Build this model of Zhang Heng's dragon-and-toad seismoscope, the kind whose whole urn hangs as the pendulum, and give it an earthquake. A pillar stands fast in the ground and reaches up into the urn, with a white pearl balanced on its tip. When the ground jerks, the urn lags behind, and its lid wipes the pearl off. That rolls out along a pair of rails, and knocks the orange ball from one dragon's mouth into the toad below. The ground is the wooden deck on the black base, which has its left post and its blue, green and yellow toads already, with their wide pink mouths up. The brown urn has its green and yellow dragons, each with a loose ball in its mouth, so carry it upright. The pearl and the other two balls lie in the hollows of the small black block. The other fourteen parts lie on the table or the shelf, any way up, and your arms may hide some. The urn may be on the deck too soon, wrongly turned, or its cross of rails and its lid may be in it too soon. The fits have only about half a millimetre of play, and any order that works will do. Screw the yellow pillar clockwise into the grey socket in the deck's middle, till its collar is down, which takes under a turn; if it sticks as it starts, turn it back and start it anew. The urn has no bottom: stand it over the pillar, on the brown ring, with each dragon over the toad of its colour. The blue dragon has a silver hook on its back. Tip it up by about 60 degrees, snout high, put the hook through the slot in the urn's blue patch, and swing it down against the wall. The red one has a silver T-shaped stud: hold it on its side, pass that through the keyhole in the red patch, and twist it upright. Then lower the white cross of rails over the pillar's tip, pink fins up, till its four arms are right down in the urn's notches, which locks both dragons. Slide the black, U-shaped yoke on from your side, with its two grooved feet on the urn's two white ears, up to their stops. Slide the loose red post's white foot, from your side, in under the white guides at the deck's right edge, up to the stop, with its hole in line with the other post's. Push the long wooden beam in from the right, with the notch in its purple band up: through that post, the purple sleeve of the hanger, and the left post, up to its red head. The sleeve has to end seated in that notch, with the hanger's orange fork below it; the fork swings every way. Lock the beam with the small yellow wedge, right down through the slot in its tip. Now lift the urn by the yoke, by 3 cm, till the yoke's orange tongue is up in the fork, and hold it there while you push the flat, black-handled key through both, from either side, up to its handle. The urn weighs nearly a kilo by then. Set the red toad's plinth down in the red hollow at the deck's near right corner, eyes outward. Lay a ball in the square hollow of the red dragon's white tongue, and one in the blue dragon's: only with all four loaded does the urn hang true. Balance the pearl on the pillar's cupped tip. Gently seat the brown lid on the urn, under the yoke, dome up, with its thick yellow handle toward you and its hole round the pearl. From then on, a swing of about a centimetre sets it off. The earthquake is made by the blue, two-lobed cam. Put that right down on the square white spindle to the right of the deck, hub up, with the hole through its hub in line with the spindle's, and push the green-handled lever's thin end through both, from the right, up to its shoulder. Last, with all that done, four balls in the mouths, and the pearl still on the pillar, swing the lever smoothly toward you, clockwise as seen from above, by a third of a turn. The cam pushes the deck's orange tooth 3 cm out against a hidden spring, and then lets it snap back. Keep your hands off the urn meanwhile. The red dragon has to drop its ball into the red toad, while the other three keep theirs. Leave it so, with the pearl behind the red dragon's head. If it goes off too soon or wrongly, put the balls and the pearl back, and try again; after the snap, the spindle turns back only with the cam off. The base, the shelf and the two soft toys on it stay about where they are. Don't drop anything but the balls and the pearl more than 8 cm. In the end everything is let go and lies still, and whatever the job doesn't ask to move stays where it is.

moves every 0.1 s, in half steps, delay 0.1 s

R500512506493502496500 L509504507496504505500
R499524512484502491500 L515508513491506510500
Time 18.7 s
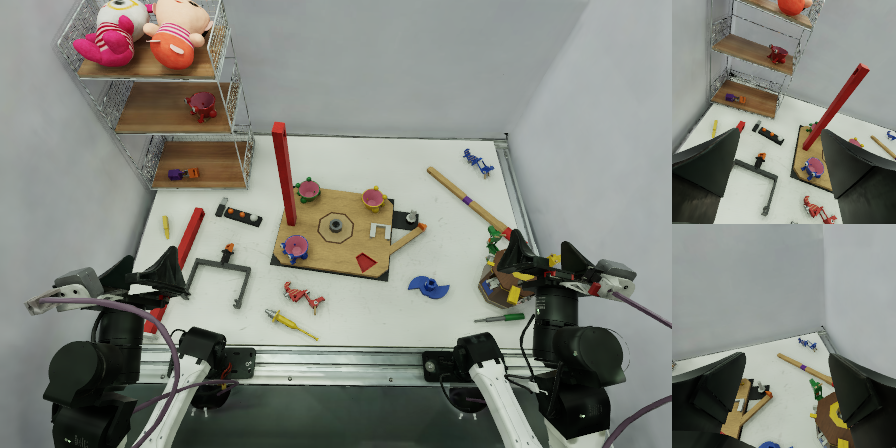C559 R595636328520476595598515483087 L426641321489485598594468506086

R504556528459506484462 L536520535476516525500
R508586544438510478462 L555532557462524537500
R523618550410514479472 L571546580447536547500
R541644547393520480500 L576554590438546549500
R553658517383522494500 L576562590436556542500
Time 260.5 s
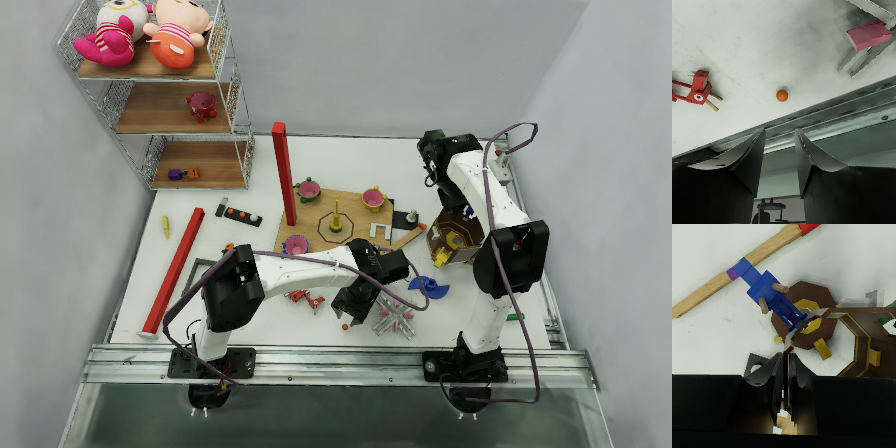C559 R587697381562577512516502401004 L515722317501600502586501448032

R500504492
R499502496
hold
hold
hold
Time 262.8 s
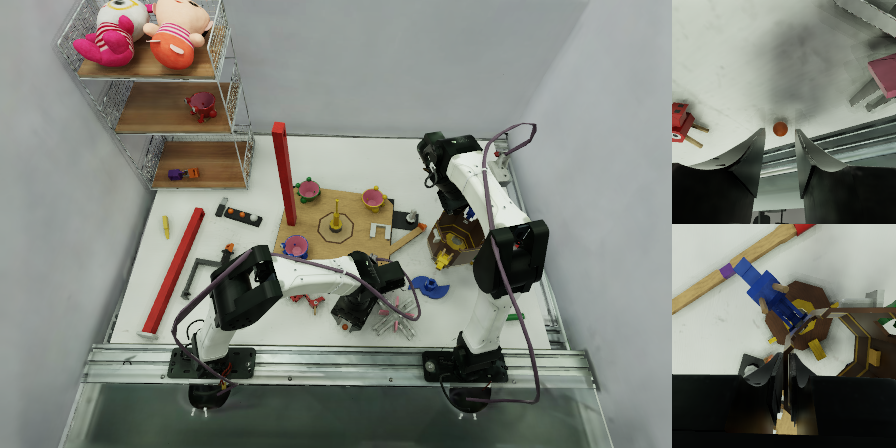C559 R587698380562577511517500401004 L515735317500600502586501448032

L497508503
L497508503
L498508501
L498506501
L499504502
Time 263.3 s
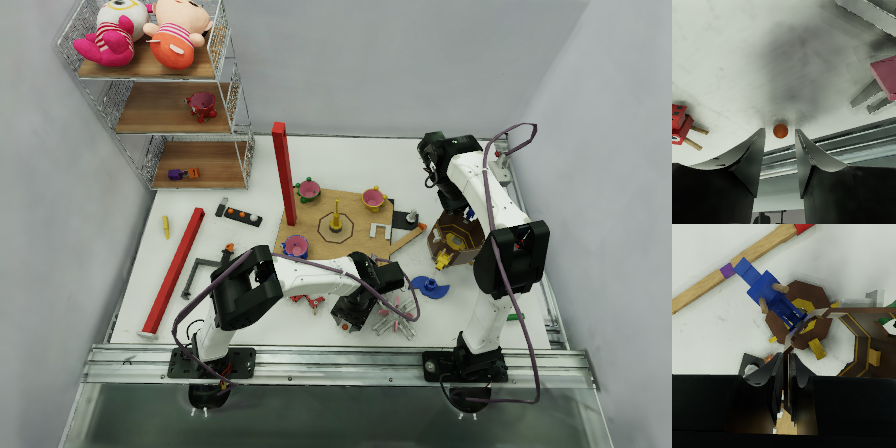C559 R587698380562578511517500401004 L515736317500600502585501448032

L499502502
hold
L499500502500500500468
L498500501500498500468
L498500501500498500480
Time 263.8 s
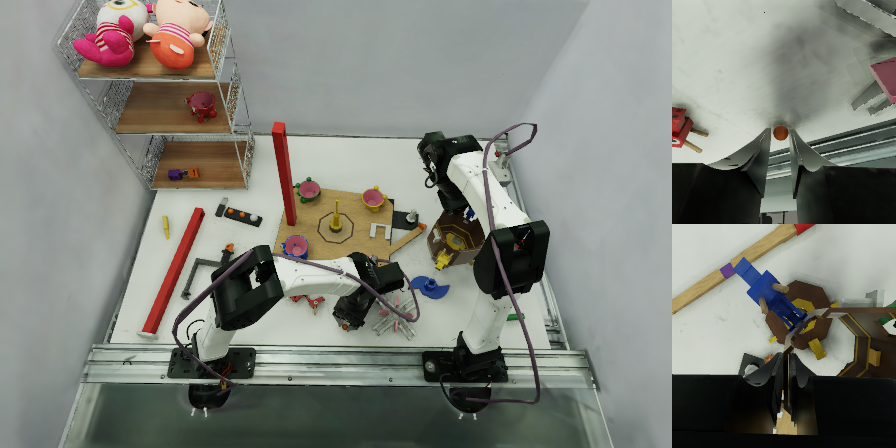C559 R587698380562578511517500401004 L515736317501600502585501447015

L498498501500498500486
L499498502500498500486
L498498501499498502486
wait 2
L500496500
L498494499
L496480499
L493468496499500504490
L493444496
L499420498
L510416503502500494490
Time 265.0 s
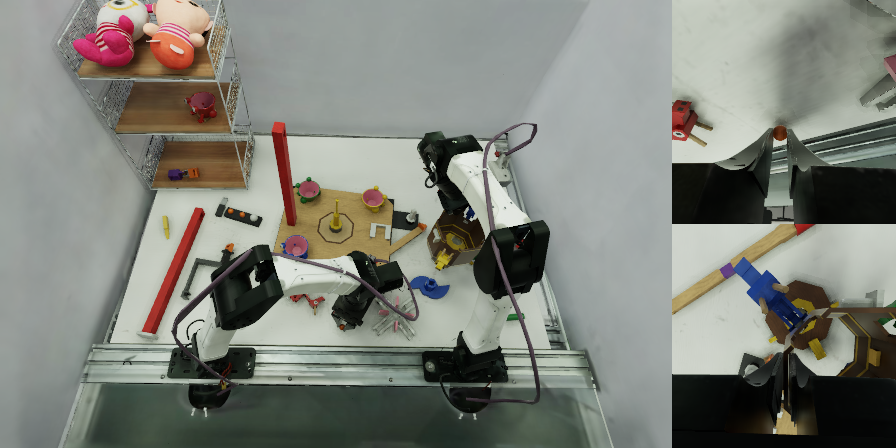C559 R587698380562578511517500401004 L513733316497600500585503448015

L512422503502500492490
L506438500502500492490
L504452499502500492490
L504460501502500492490
L506464502502500492490
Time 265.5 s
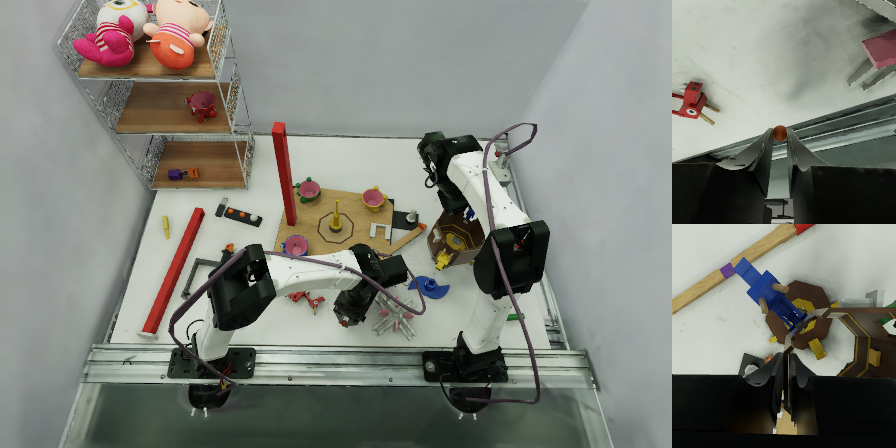C559 R587698380562578511517500401004 L514728317497600501585503448015

L508464502502500492490
L508464502502500492490
L510466503504500493490
L508476502502500494490
L504490501
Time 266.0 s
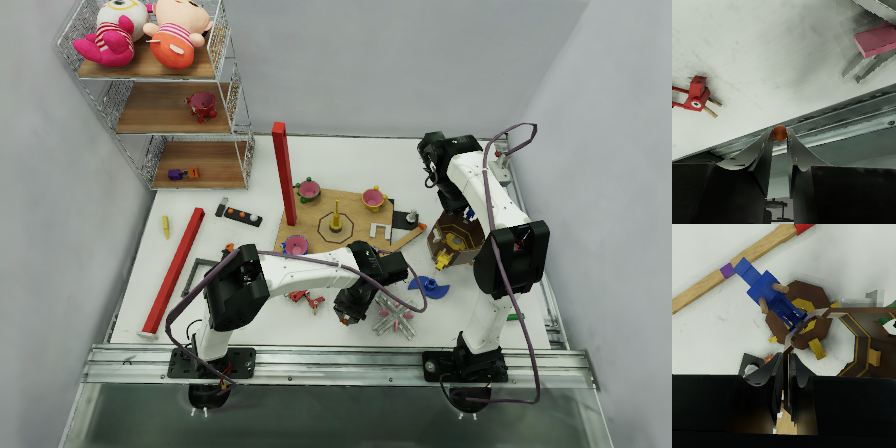C559 R587698380562578511517500401004 L515723317501600502585500448015

hold
L499508498
L501508498
L501508498
L501508498
L500508500
L501508498
L500506500
L500506500
L500506500
L509508505505504497490
L518506511513508491490
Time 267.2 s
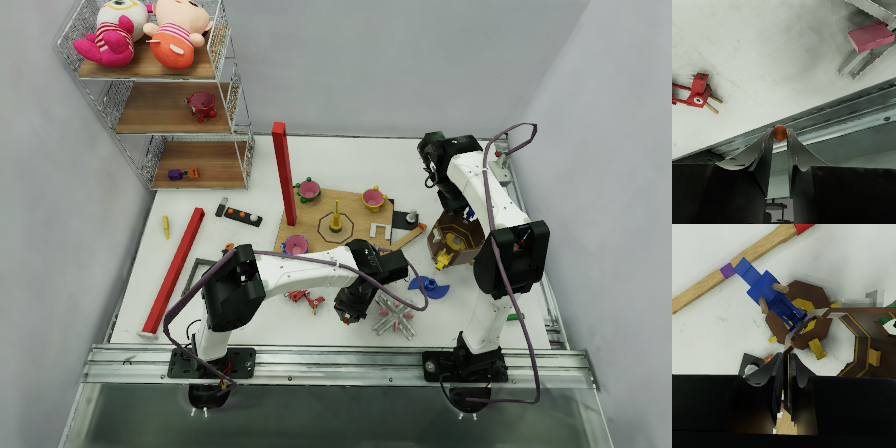C559 R587698380562578511517500401004 L515723317501600502585500448015

L539502525528516481490
L556498537542524470490
L569484542559532461490
L581466544572536452490
L595434547578534443490
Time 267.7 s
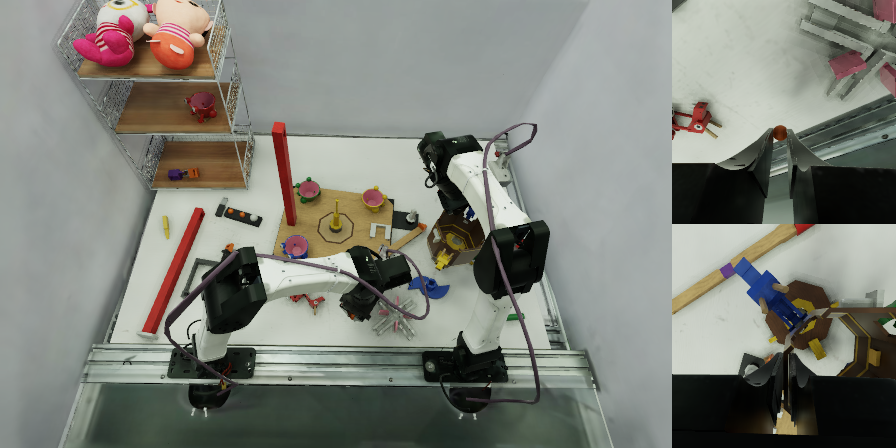C559 R587698380562578511517500401004 L521726321513597518579501438015

L608414551582530438490
L616406553582522436490
L619408550580516437490
L620408546578508437490
L623402543577502434490
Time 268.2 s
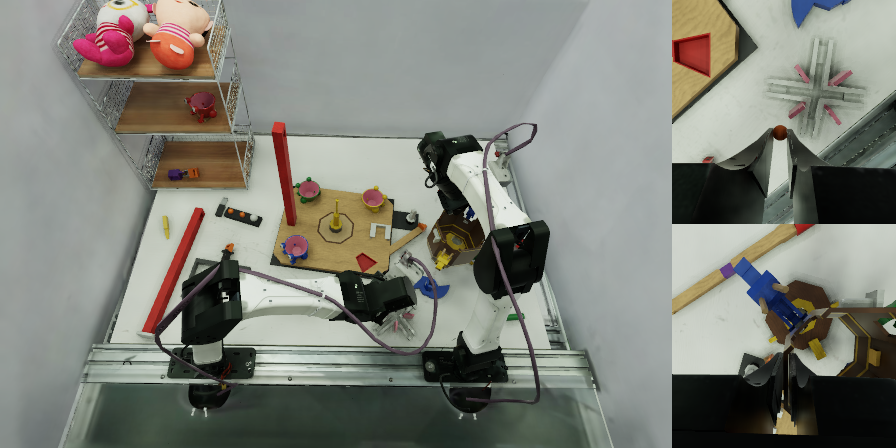C559 R587698380562578511517500401004 L538717326545574549568507427015

L616388537576492428490
L606382528575486426490
L581388515569476426490
L557392504563470424490
L534410499548468433490
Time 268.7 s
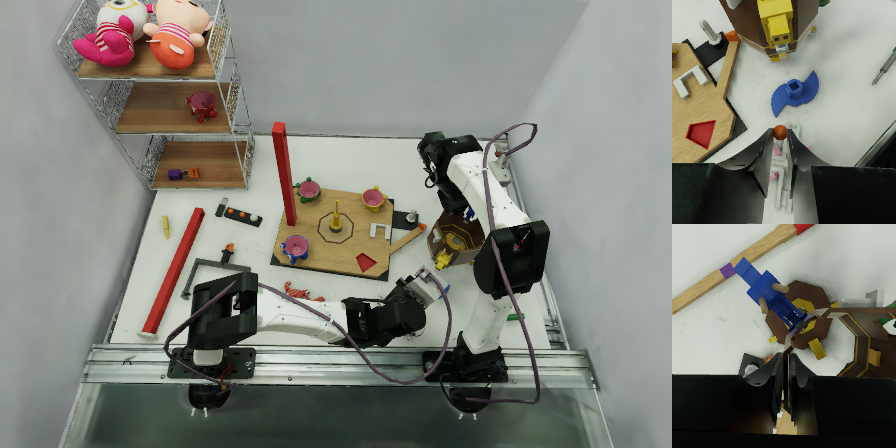C559 R587698380562578511517501401004 L557705328563530571572511431015

L515424498536470439490
L509442513523476455490
L506458524513482468490
L508468531508488477490
L512470530505492483490
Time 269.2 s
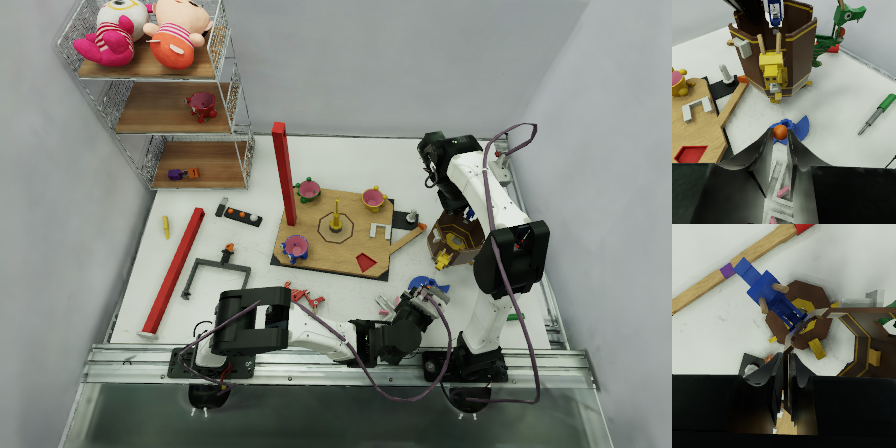C559 R587698380562578511517501401004 L561701328560507580579506439015

L512468532504492485490
L511464528502494484490
L508464515502496486490
L507468506504498487490
L507470504503498488490
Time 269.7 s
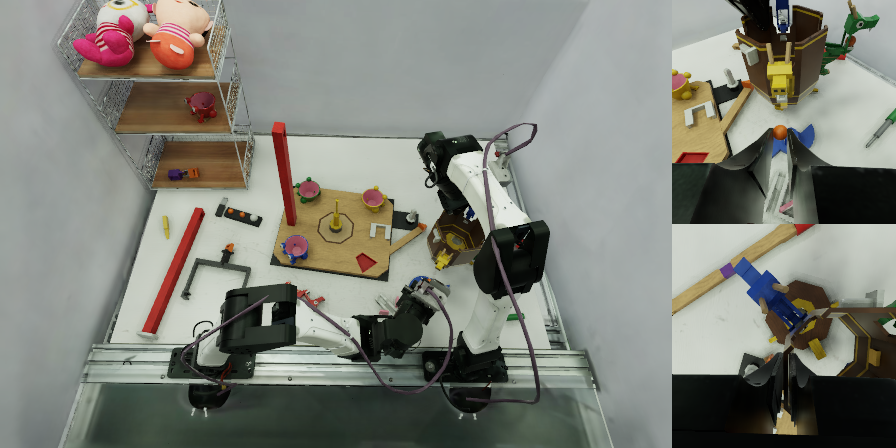C559 R587698380562578511517501401004 L562700332558505581581505442015

L505472504503498488490
L505472504501498488490
L503474503501498490490
L501480502502498492490
L499488502
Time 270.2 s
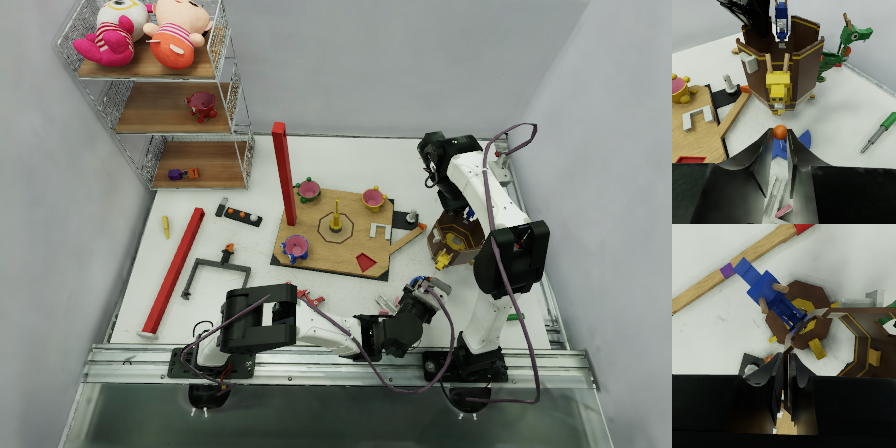C559 R587698380562578511517501401004 L563697332558502581581502442015

L499494502
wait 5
L501504502
L503506505498502501490
L506508510
L508510515
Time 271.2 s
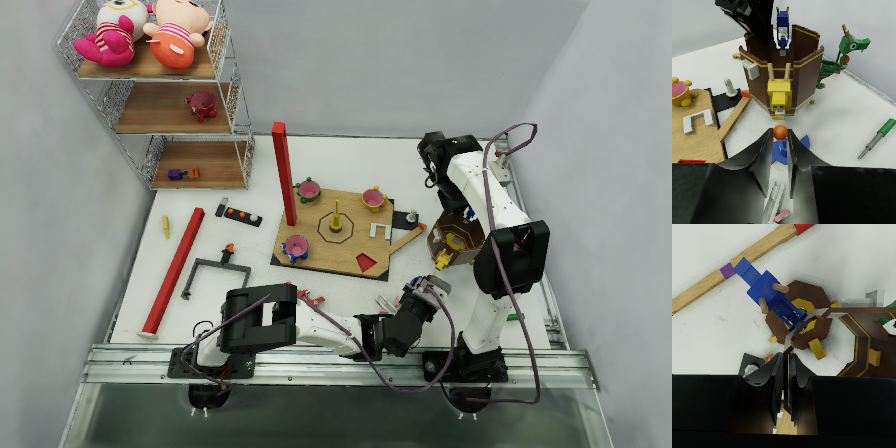C559 R587698380562578511517501401004 L563696333557500582582501443015

L510514517
L513514514
L515516513
L515512506
L513510504
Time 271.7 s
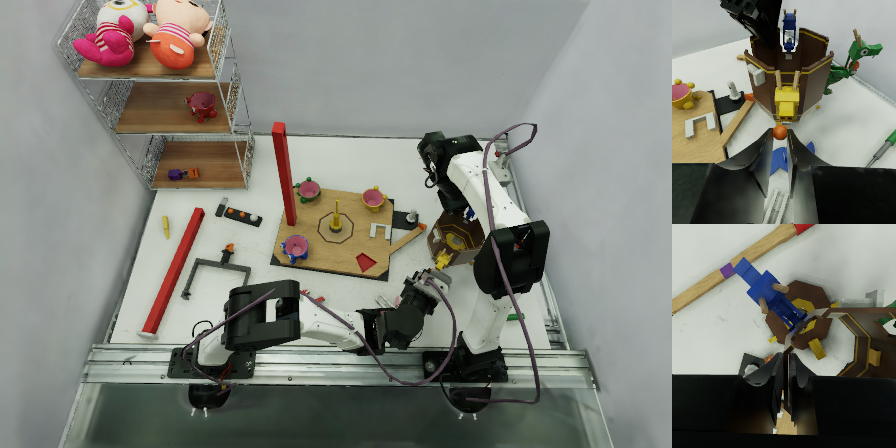C559 R587698380562578511517501401004 L564696338555500583583501445015

L509510498
L509510496
L507510496
L507510496
L507508496
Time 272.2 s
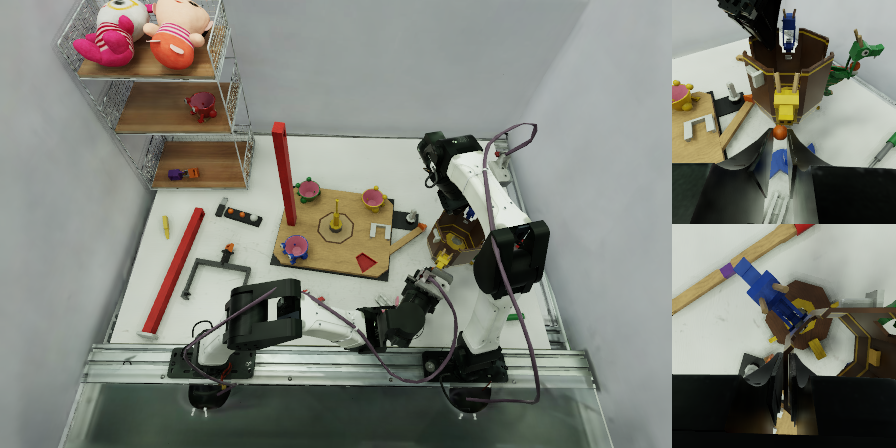C559 R587698380562578511517501401004 L565696338556501583583501444015

L505508495
L503508497
L502506499
hold
hold
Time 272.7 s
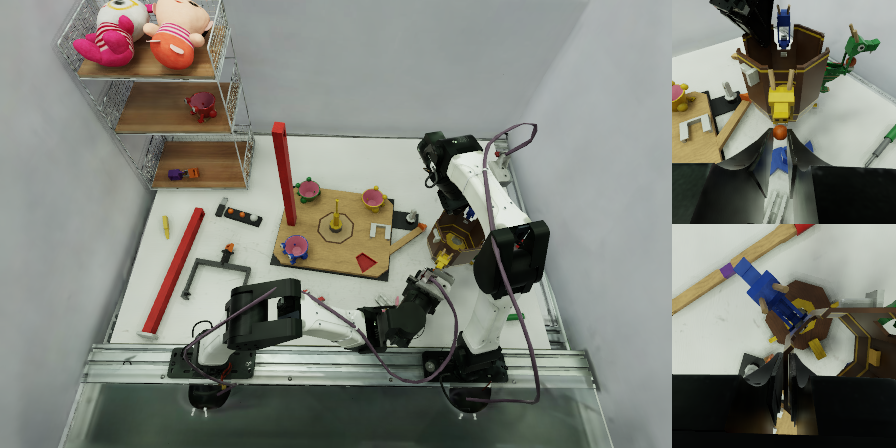C559 R587698380562578511517501401004 L566697337558502581581502442015

hold
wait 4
L501498502
L505498505
L508498508
L509500511
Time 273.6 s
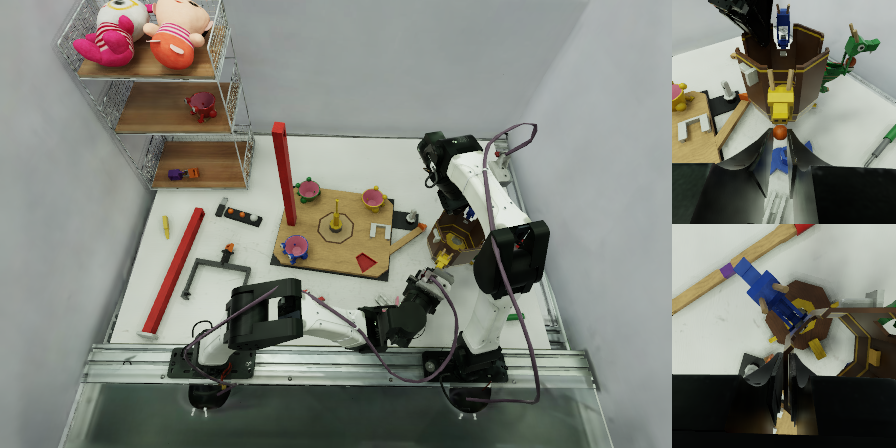C559 R587698380562578511517501401004 L566697338558502582582501442015

L509504511
L509506511
L510506509
L509504511
L509502511
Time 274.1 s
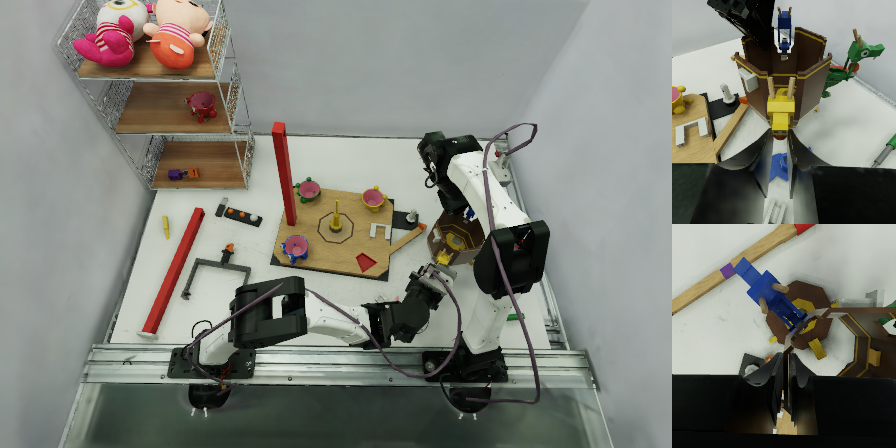C559 R587698381562578511517501401004 L568697341557501582582501443015

L510502509
L508504508
L507506506
L504508501
L502508499
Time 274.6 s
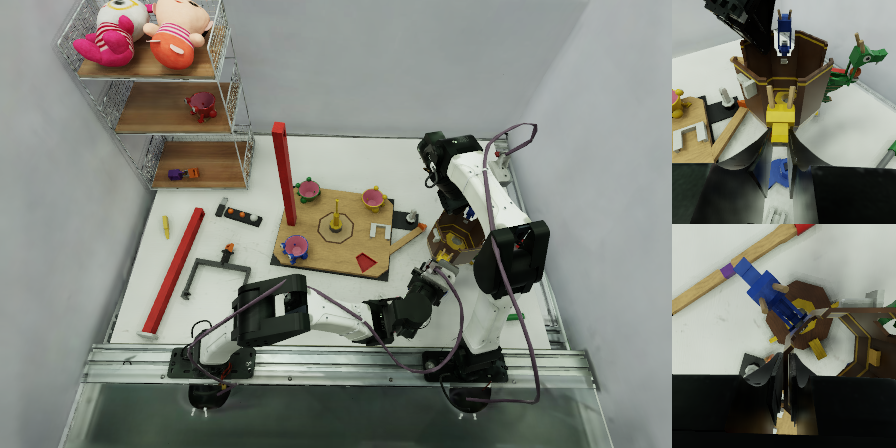C559 R587698381562578511517501401004 L569697342557501582582500443015

L502506499
L501504498
hold
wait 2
L500502500
L499500502
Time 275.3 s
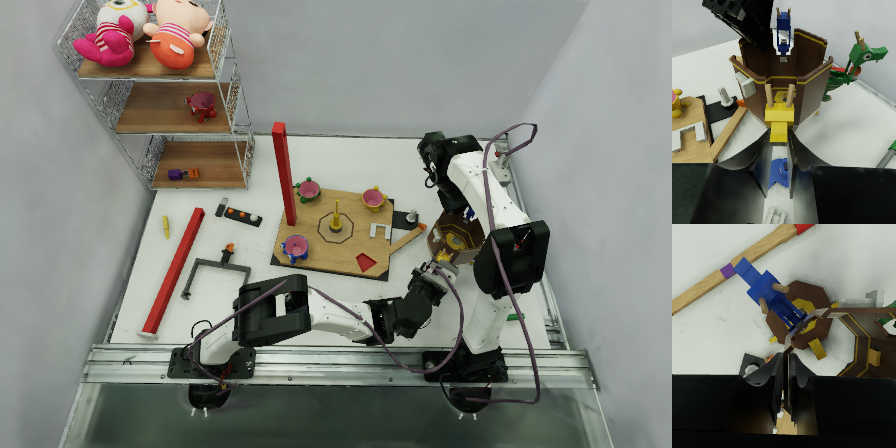C559 R587698381562578511517501401004 L569698342558502582582501442015

L499500502500500500514
L499500502500498500506
L497500497500498500505
L495498495
L488498484
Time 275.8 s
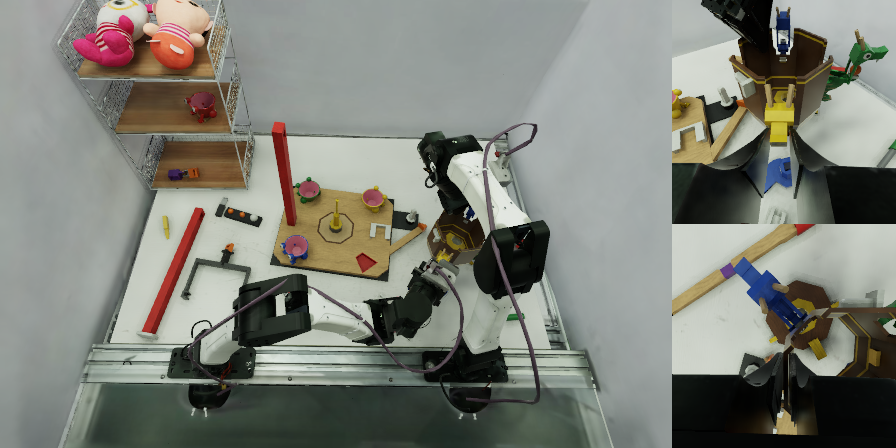C559 R587698381562578511517501401004 L569698342558502582582501442020

L478498473501496498500
L472498465
L467498462
L470488460
L472474467500498492500
L472464473501498490500
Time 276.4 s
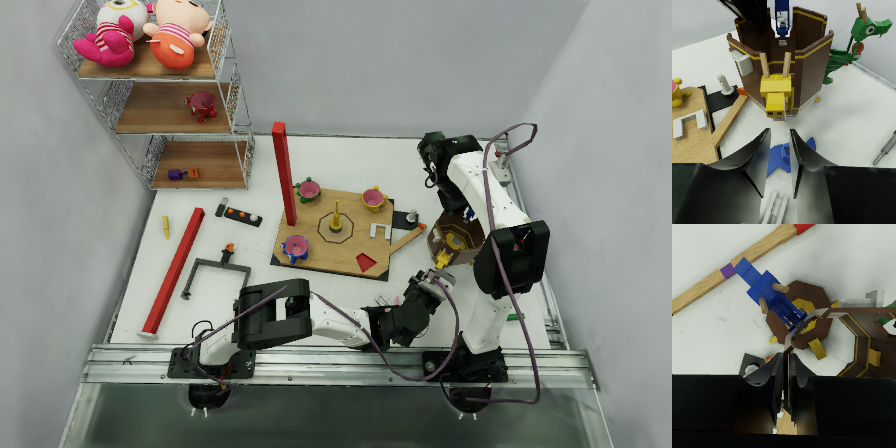C559 R587698381562578511517501401004 L567703338558505582581504442020

L476460481501498488500
L477460479501498488500
L478466475501498490500
L477470473500498492500
L478470475500498492500
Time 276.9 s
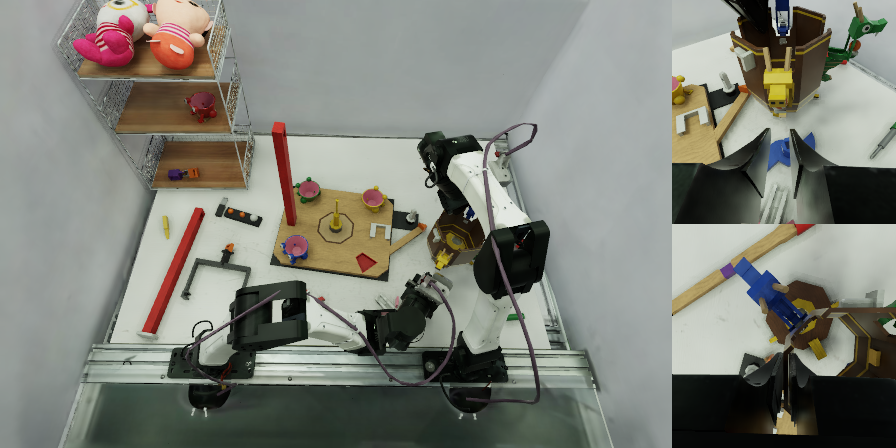C559 R587698381562578511517501401004 L565702336558504581581504442020

L480468482500498492500
L482468489500498492500
L482470491500498492500
L482470489500498492500
L484472489500498492500
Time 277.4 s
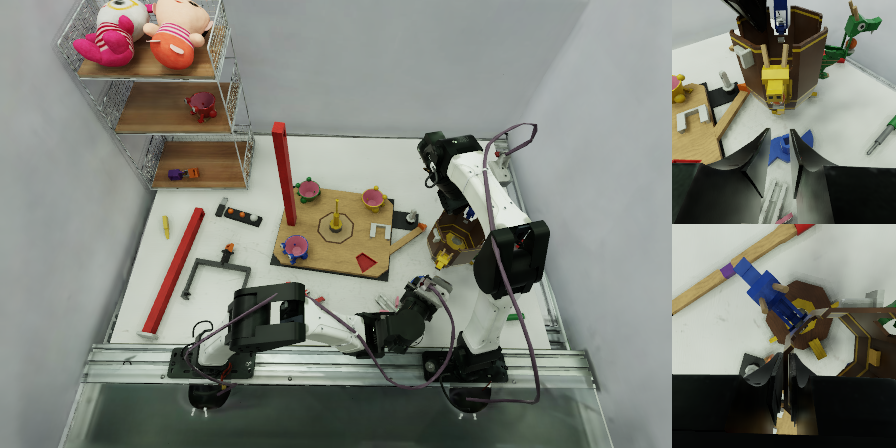C559 R587698380562578511517501401004 L564702335558504581581504442020

L488470490500498492500
L494478492500498492500
L497494497
L498506499
L499512502
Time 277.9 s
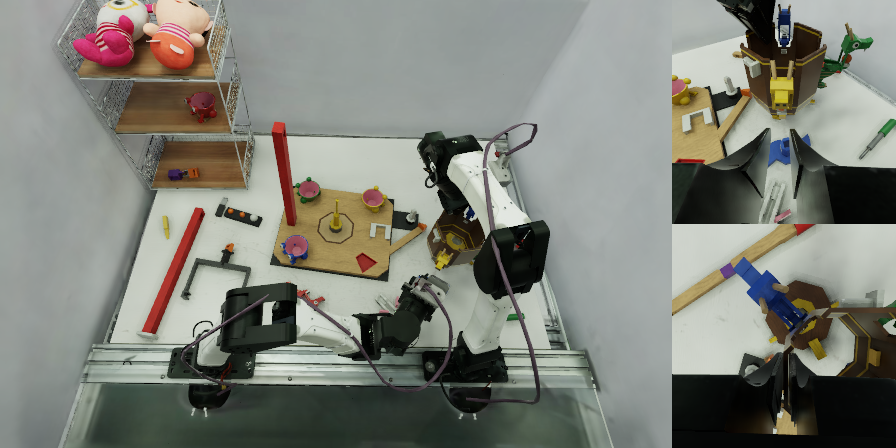C559 R587698380562578511517501401004 L563697333557501582582500443020

L502510501
L502510501
L502510501
L502510501
L502510501
L502510501
L502508501
L499508498
L495508495
L485506487501502504500
L477500479500504506500
L465482498501510511500
L456454523503516513500
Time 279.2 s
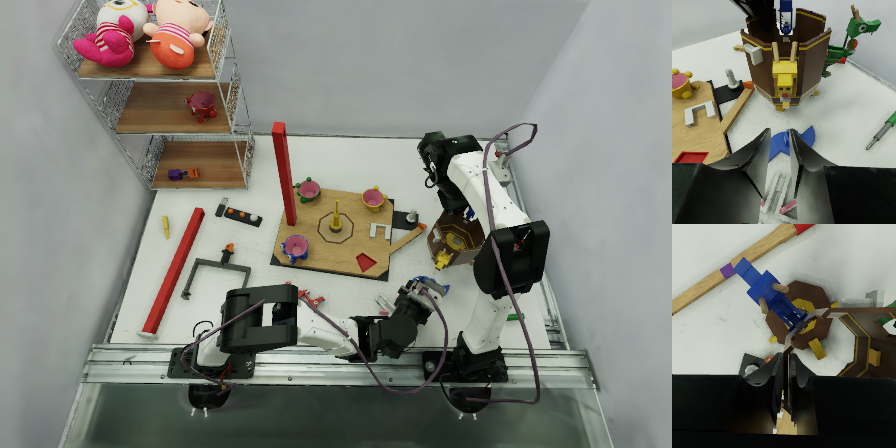C559 R587698380562578511517501401004 L560702332558504581581505442020

L443426569504520514500
L437418607505522518500
L422434628506526524500
R498500501 L417458624505530533500
R493496502498490499496 L406480598502538536500
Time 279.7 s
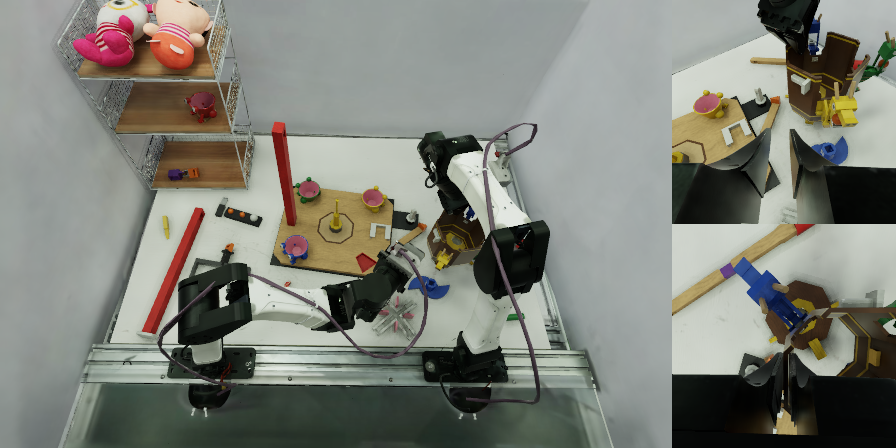C559 R587698380562578511517501401004 L545688352563507577577509437020

R489494503498482499496 L398486581498542535500
R481486501498468499496 L382490556495544532500
R475480501502460499496 L372488541494546529500
R461470499504448501496 L364492511491548524500
R452464501508442502496 L360496490490550520500
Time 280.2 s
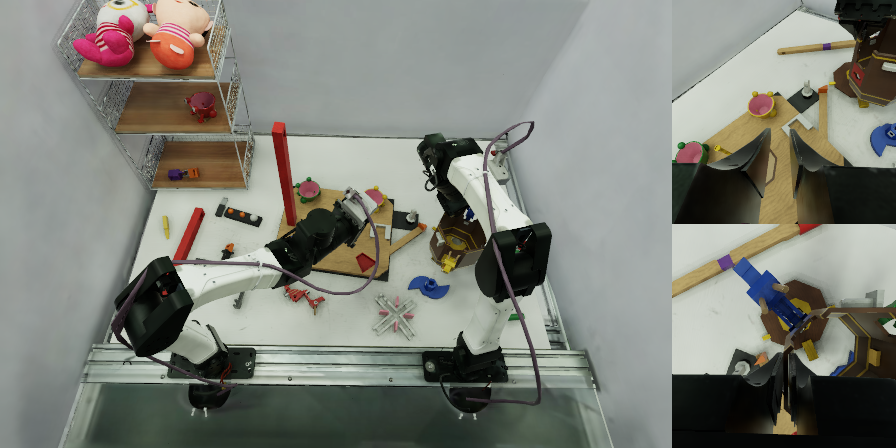C559 R586697378561578516531496405004 L519682371571519567565516426020

R443462503508436502496 L358502460487552515500
R439466504508432502496 L360504436487554509500
R433468502507430504496 L370500407487554501500
R429468503509428505496 L379498385485556494500
R427466502511426505496 L398494376489550489500
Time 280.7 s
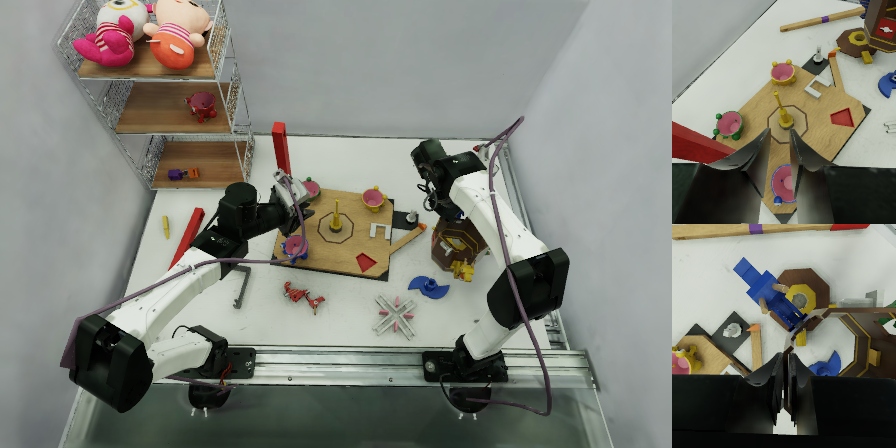C559 R577691373550579536565494424004 L487679367581523553552513415020

R425466502511426505496 L412490376492546485500
R421464499511426505496 L444494395494536486500
R418464498512424508496 L465498417495530488500
R414464496514424508496 L491504443494524492500
R410462493514422510496 L500510463493518494500
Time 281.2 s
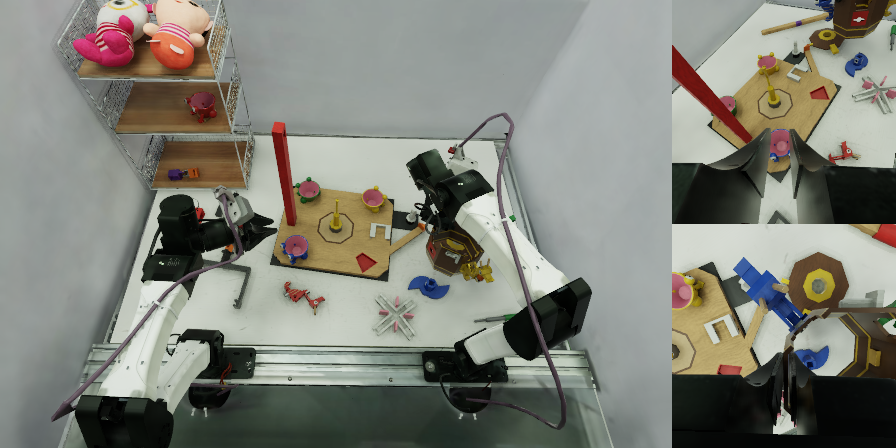C559 R567687366529581551591493459004 L473675353589516543542509409020

R407458492516420511496 L505510476495514496500
R405458492515420513496 L505510483496510499500
R406456488517418513496 L502506486498508499500
R404454486517416515496 L501506488498506499500
R401452489518416516496 L501504490
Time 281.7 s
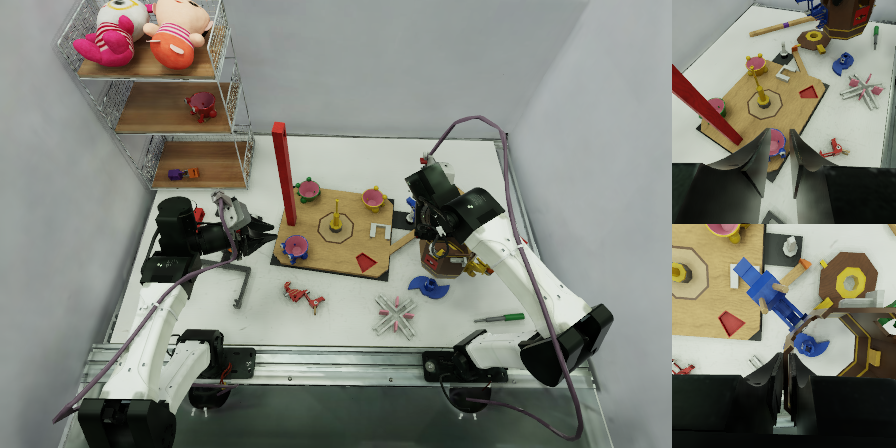C559 R556683356503583556600494504004 L473675351591516538538507408020

R399450490518416518496 L500504494
R394448493517416519496 L499502496
R387444495517416519496
R385434497517416521496
R380424497520414524496
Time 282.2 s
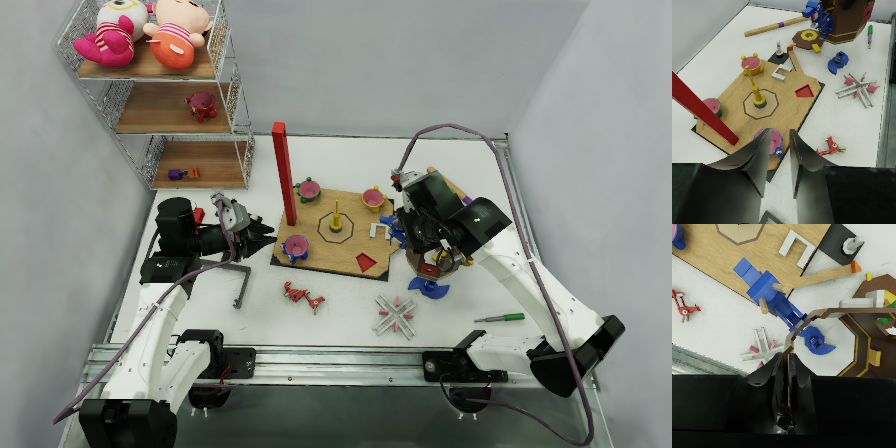C559 R546681348477585547587497549004 L473676350592516537536506407020

R379422503520414526496
R378428505518412526496
R376436513516414525496
R374440519517418528496
R373444524517420530496
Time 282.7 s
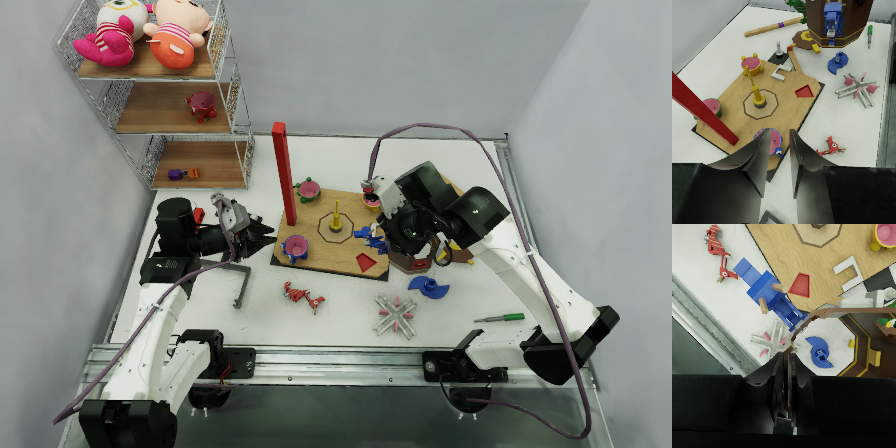C559 R534674343457586529557501582004 L473676350592516537536506407020

R372446526516424532496
R376446536516430532496
R378446542518438532496
R385448553517452534496
R394452559517462534496
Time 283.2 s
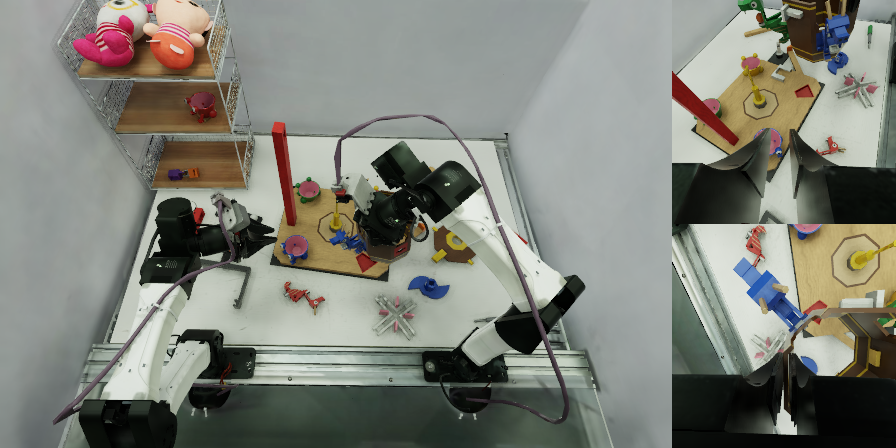C559 R522672347449586510526504596004 L473676350592516537536506407020

R402454566516474532496
R411456573516482532496
R414456576516488532496
R418458577514490531496
R422458578514492531496
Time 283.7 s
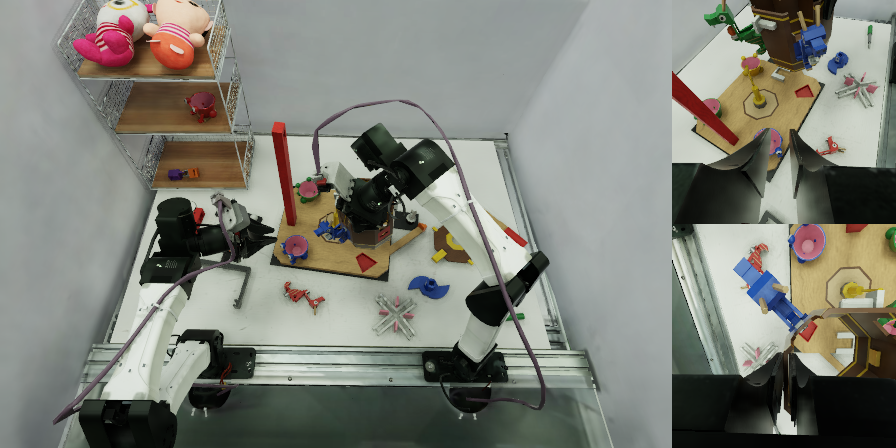C559 R515672354449586505518504598004 L473676350592516537536506407020

R422458578516492533496
R424466572517492534496
R425470566517492534496
R429480559519492535496
R430488557519494536496
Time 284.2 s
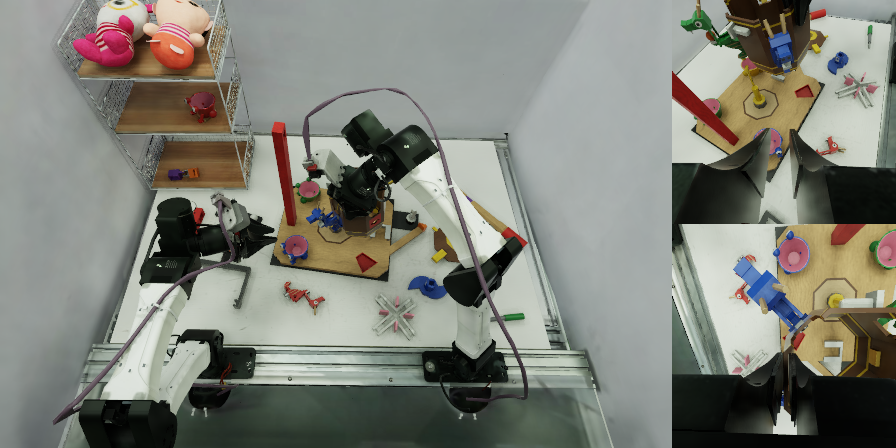C559 R511674362449586505517504598004 L473676350592516537536506407020

R433498554519494536496
R433500552521494537496
R433488552524494540496
R433492554525494538496
R428506557521494537496
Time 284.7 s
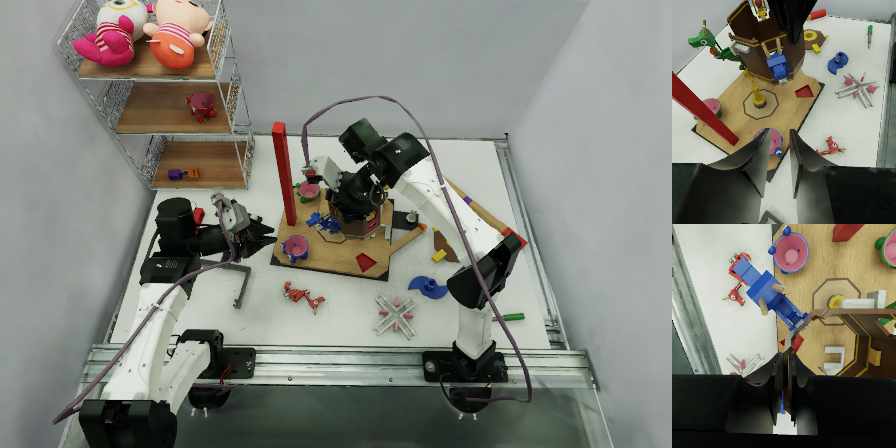C559 R511680363448586505517505598004 L473676350592516537536506407020

R424518562519494535496
R423530566517494534496
R420544571516494532496
R417554574514494531496
R418564579515494529496
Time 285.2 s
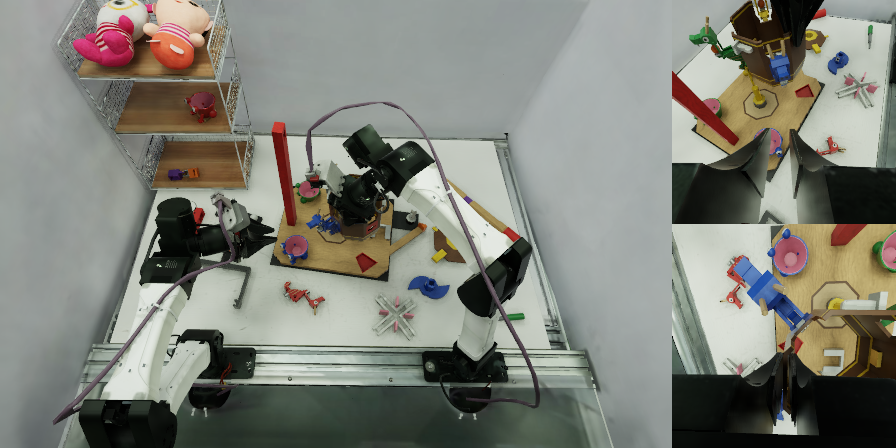C559 R511682362446584506516503599005 L473676350592516537536507407020

R418572585515496527496
R415584586513496527496
R414594590512496524496
R414604592512496524496
R414604590512496524495
